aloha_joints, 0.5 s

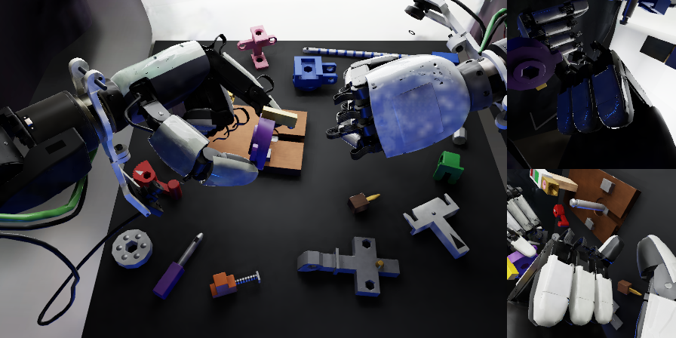R joints -27 -75 95 -92 70 -56, 481 -86 66, 22 21 -95, 37 -92 -12, 16, tips 40 93 66, 43 51 71, 23 74 5, 38 72 -9, 49 71 -26. L joints 43 -61 70 17 -43 -10, 392 40 134, -43 -90 7, 90 -43 -1, 53, tips 32 -110 76, 33 -32 79, 17 -76 7, 31 -76 -4, 42 -80 -24. Camera 138 46 463, 56 0 -83, -4 -100 -3
[0.752, -1.065, 1.229, 0.291, -0.750, -0.179, 0.56, 0.032, -0.110, 0.076, 0.033, -0.032, 0.079, 0.017, -0.076, 0.007, 0.031, -0.076, -0.004, 0.042, -0.080, -0.024, -0.479, -1.303, 1.653, -1.598, 1.223, -0.974, 0.18, 0.040, 0.093, 0.066, 0.043, 0.051, 0.071, 0.023, 0.074, 0.005, 0.038, 0.072, -0.009, 0.049, 0.071, -0.026]

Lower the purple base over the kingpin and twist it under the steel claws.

[0.858, -1.122, 1.219, 0.012, -0.858, -0.283, 0.08, 0.032, -0.110, 0.076, 0.033, -0.032, 0.079, 0.017, -0.076, 0.007, 0.031, -0.076, -0.004, 0.042, -0.080, -0.024, -0.478, -1.307, 1.651, -1.598, 1.220, -0.973, 0.23, 0.040, 0.092, 0.066, 0.043, 0.051, 0.071, 0.023, 0.074, 0.005, 0.038, 0.072, -0.009, 0.049, 0.071, -0.026]
